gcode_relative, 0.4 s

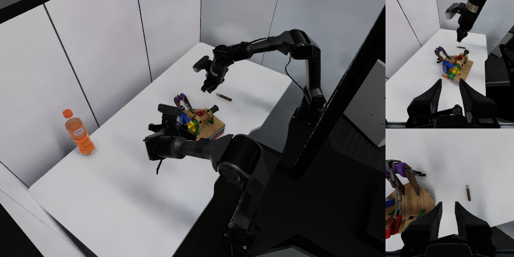R 376 -116 161, 26 -18 -95, -16 -98 14, 26. L 341 165 210, 26 -77 -58, -95 -32 -1, 39. Camera -38 620 937, 36 -51 -78, -82 -57 0

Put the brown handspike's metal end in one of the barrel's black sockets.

T1 G91 G1 X-9.7 Y-76.8 Z-56.7 A5.3 B10.3 C6.1 S24.6
T2 G91 G1 X0.0 Y0.0 Z0.0 A0.0 B0.0 C0.0 S39.5
